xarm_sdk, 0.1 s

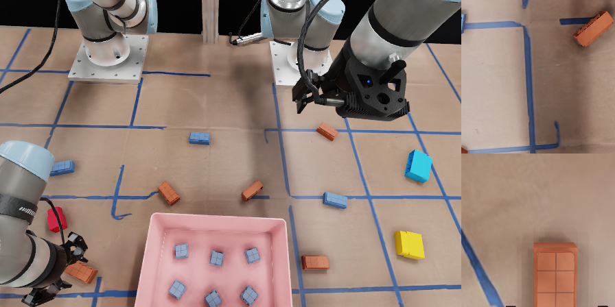R 748 -288 58, 0 0 -100, -92 40 0, 50. L 487 230 315, -15 -6 -99, -4 -100 6, 88. Camera 812 19 714, -49 6 -87, 2 100 6
right.set_servo_cartesian([747.7, -288.0, 57.6, 179.9, -0.1, -113.6])
right.set_gripper_position(482)
left.set_servo_cartesian([487.5, 229.6, 314.6, 176.4, 8.4, -2.9])
left.set_gripper_position(850)

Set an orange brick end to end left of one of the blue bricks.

right.set_servo_cartesian([746.6, -289.9, 42.8, 179.8, 0.1, -113.7])
right.set_gripper_position(481)
